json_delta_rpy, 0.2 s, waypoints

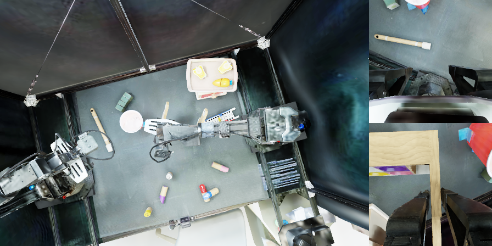R 137 -19 157, 24 12 -96, 38 90 21, 10. L 77 279 253, 5 -9 -99, -92 -39 -1, 60. Camera 41 -83 1002, 9 -3 -100, -25 -97 0

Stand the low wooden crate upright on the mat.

{"right": {"position": {"x": -25.2, "y": 10.0, "z": 5.6}, "rotation": {"roll": -3.8, "pitch": -11.1, "yaw": 14.3}, "grip": 0.00}, "left": {"position": {"x": 0.4, "y": -0.2, "z": -0.9}, "rotation": {"roll": 0.1, "pitch": 0.0, "yaw": 0.1}}}
